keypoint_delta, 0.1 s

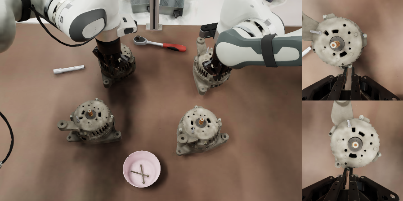R 231 783 597, 0 100 0, 97 0 23, 8. L -137 782 629, 0 100 -1, 91 0 -41, 13. Camera 911, 0 84 54, 100 0 0

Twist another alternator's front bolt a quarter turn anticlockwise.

R502499501507500498491500499 L500500500496501502504501498
